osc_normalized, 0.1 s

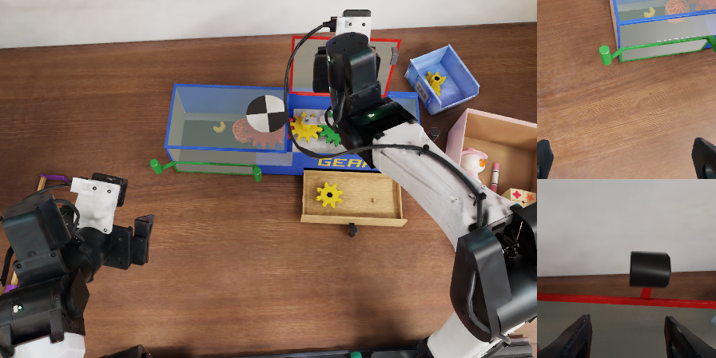R 522 -119 247, 91 -6 -41, -6 -100 1, 46. L 247 250 215, 67 -18 -72, -25 -97 1, 85. Camera 28 23 885, 37 -1 -93, -5 -100 -1

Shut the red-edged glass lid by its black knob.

[-0.002, -0.003, 0.010, 0.004, -0.006, 0.001, 0.07, 0.000, 0.000, 0.000, 0.000, 0.000, 0.000, -0.71]
